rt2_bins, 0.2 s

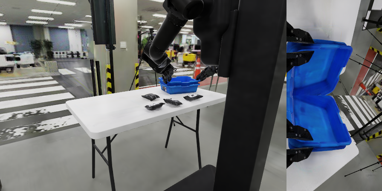R 455 -489 112, 73 10 -67, -28 -86 -43, 20. L 543 -196 113, 55 -53 -65, -24 -84 48, 20. Camera -535 808 403, 79 -55 -27, -57 -82 0

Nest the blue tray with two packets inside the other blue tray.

0 128 128 128 128 128 128 205 128 128 128 128 128 128 203
